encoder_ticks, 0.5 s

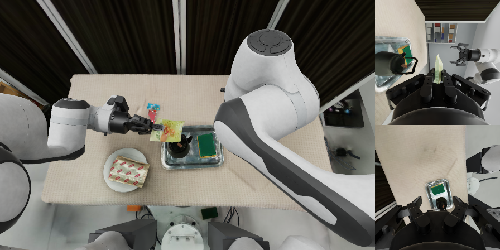R joints -122 27 139 -139 -19 116 83, 417 -148 294, -1 0 -100, -99 15 1, 85. L joints 10 15 1 -138 -73 86 19, 412 80 221, -11 -99 -7, 1 -7 100, 16. Camera 172 -27 876, 37 1 -93, 4 -100 0
665,2353,3630,470,1830,3363,2992,85,2167,2221,2056,478,1221,3022,2259,16

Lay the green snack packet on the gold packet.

615,2439,3624,440,1775,3321,2948,85,2220,2075,2149,341,1473,3143,2305,16
